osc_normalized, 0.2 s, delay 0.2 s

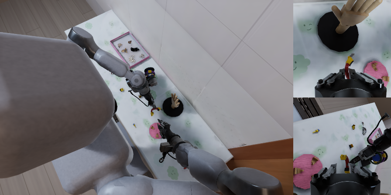R 294 -25 144, 8 76 -65, 46 55 70, 29. L 351 80 68, 16 -44 -88, -32 -87 38, 9. Camera 107 -174 1105, 21 31 -93, 83 -56 0

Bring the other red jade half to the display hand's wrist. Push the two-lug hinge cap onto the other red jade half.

[0.000, 0.000, 0.000, 0.000, 0.000, 0.000, 0.33, 0.093, 0.011, -0.022, 0.046, -0.051, -0.011, 1.00]
